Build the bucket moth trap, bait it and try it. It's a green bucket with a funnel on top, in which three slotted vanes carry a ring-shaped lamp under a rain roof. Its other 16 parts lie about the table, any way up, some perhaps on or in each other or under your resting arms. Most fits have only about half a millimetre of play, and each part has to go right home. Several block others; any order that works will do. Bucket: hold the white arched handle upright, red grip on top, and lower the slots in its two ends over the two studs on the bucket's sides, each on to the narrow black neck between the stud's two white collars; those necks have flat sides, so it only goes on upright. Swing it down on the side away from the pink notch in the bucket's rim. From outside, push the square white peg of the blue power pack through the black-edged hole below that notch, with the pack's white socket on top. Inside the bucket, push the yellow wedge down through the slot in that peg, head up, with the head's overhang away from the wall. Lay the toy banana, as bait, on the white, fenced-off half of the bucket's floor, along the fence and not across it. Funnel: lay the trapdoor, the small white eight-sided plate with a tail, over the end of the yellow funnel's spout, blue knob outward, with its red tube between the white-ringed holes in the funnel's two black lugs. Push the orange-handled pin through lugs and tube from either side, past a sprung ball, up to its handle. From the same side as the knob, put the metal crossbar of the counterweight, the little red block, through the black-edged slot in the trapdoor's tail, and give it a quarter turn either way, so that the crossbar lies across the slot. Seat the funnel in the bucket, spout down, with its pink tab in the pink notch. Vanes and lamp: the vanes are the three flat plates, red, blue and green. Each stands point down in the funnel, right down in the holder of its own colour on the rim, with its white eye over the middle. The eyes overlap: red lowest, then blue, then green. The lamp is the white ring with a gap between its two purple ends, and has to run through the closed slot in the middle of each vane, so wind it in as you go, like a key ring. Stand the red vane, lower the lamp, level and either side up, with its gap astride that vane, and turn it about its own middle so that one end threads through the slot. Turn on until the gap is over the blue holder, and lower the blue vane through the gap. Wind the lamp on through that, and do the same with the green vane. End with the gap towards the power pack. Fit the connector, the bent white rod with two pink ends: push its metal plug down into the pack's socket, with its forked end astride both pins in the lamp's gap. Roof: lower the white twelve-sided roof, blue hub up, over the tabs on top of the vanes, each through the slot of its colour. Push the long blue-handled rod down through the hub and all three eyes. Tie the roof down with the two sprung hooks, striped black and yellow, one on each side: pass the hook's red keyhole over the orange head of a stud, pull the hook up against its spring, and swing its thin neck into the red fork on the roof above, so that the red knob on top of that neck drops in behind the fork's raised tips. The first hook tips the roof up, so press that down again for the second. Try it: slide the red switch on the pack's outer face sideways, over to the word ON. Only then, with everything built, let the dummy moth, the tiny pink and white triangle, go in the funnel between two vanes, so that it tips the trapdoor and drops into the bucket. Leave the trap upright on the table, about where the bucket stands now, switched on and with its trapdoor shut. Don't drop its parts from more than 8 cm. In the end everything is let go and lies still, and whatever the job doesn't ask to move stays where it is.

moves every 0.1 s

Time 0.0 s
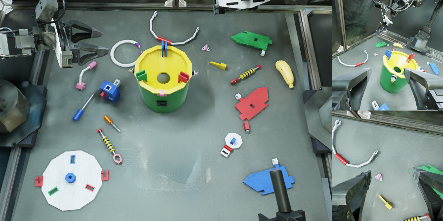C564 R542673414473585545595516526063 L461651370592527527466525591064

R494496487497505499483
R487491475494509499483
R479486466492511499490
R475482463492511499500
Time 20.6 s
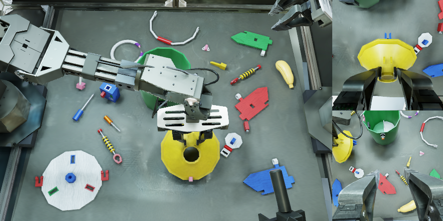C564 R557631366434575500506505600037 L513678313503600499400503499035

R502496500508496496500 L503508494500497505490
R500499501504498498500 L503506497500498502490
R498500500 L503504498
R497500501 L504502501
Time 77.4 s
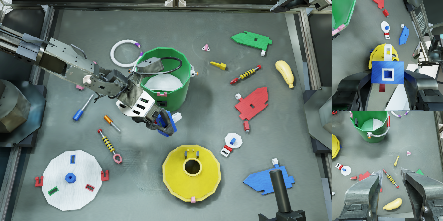C564 R557630377436577503504500600028 L500670318570567477452569554044

L527468487497500487490
L526467490498499487490
L529462493498497485490
L534455494498496483490
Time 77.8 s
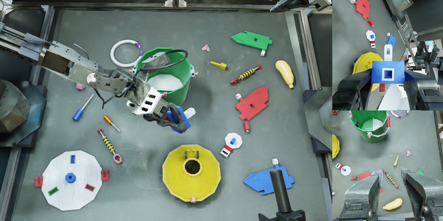C564 R557630377436577503504500600028 L508661317580557478459576550044

L525466493499498487490
L525464497500496487490
L527462501500492487490
L529459502501491486490
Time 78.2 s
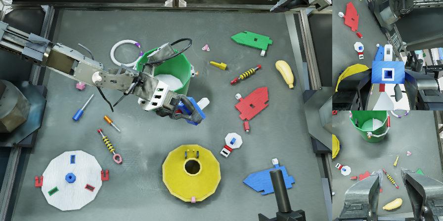C564 R557630377436577503504500600028 L516653319587546484466581547044

L525464503501492487490
L520471504501491492490
L514477502500492496490
L518475506500488496490
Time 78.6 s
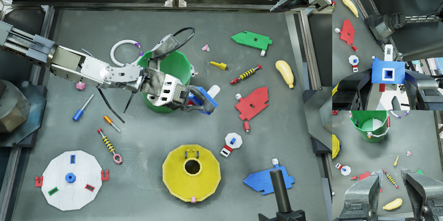C564 R557630377436577503504500600028 L521648322591540493467582548044

L515478504498490496490
L513484507499488499490
L512489511501485501490
L509498512502483506490
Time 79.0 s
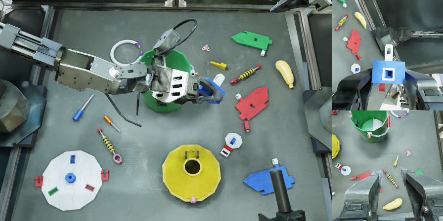C564 R557630377436577503504500600028 L526647329589543512456580541044

L504505508502484509490
L499513505501485512490
L495518503500486513490
L492521500501488514490
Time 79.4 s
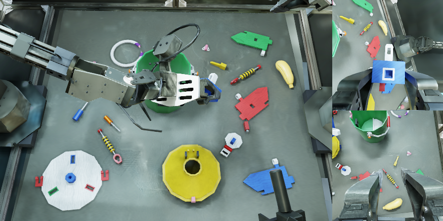C564 R557630377436577503504500600028 L524655333578556528438571533044

L489523499502488515490
L486524496502489516490
L484524495502490517490
R491509495502499500536 L481522493501491517490
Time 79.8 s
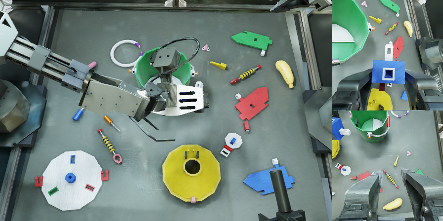C564 R557630377436577503504499600034 L517669336555572542417551522044

R481517489503498500536 L479522491501491517490
R473523484505496500522 L480517489501493516490
R471527481505496499505 L481513487501495514490
R474527484505497498500 L484509488501496512490
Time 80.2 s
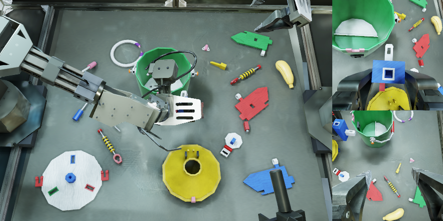C564 R547636371435576504500494600063 L508679335533582547406531513044

R474527484505497498500 L484507486501497511490
R473528484506497498500 L484506486500497512490
R473527484506497499500 L484505485500497511490
R473527484506497499500 L484505487500498511490
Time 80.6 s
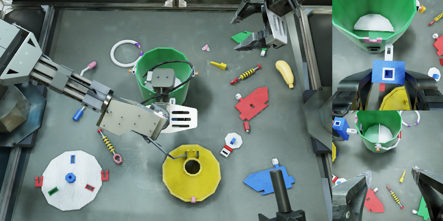C564 R537644366436577507497488599063 L500684333516586549401514508044

R473526485506497499500 L484506486500498511490
R474526485506497499500 L486504487500498510490
R474525484506496499500 L490503491500499507490
R476522486506497500500 L496500494499500504490
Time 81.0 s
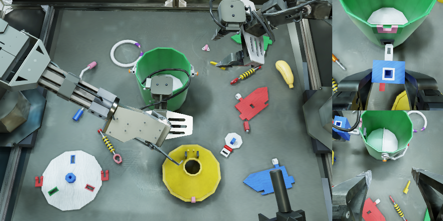C564 R527653360437577509493483598063 L494689331503587550400500505044

R480520488506497500500 L499498495
R484516491505497500500 L500497497500501501490
R491511494504498499500 L502495497
R493509496503499499500 L502496499
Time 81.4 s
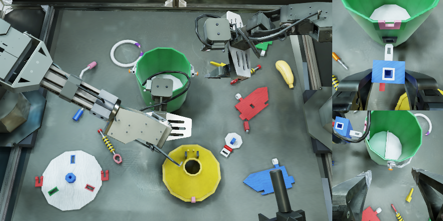C564 R521658357437577511491479597063 L493690330500587549400497505044

R493506496 L504496499
R492505495502498501500 L505494500
R492503496503498501500 L503495500
R492502497502499501500 L504495501
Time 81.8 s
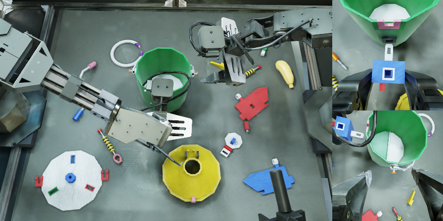C564 R519661356438578511490478597063 L494691331500587549400497505044

R492501497502499501500 L503496501
R492500497502499502500 L502496501
R492499497502499502500 L502496501
R494497498502499502500 L502495501
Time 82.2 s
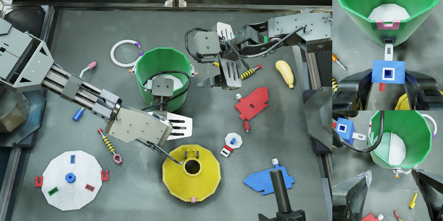C564 R517663355438578512489477597063 L494691331501587549400498505044

R496495500 L502495501
R497494500 L502495501
R498494501 L502495500
R498495501 L501495500
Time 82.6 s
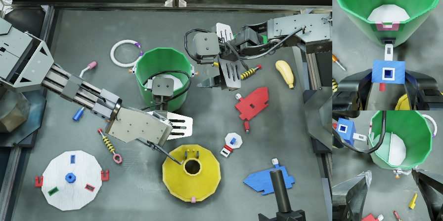C564 R517663354438578512489476596063 L494691331501587549400498506044

R498495501 L501496499
R498495500 L501496499
R498495499 L501496498
R499496500 L501496498
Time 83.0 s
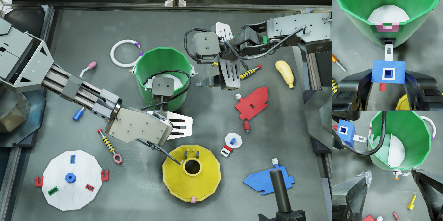C564 R517663355437577512489475596063 L494691332501587550400498506044

R500498500 L501497499
L501497499
L501498499
L501498499
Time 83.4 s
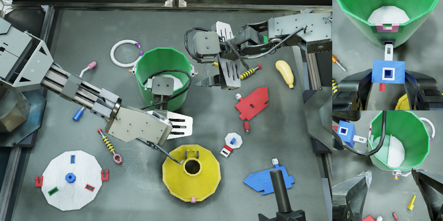C564 R516662354437576512489475596063 L494690332501587549400498506044

L501499498
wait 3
L500499500
L500499501
L500500502
L500500502
L499501503
L499501502
L499501502
L499502502500499500490
L499501503
